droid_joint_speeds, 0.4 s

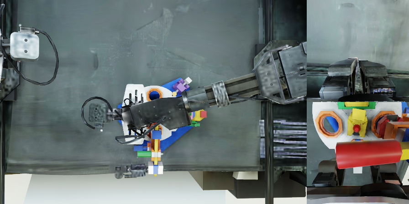R joints 15 28 -13 -1 69 18, -133 12 91, 0 9 -100, -100 2 0, 38. L joints -3 -37 33 -1 88 -7, -11 288 242, -1 -12 -99, -100 -6 2, 0. Camera -122 0 852, 3 -6 -100, 0 -100 6

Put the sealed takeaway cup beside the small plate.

[0.00, 0.00, 0.00, 0.00, 0.00, 0.00, 0.99, 0.00, 0.00, -0.01, 0.01, 0.04, 0.05, 1.00]
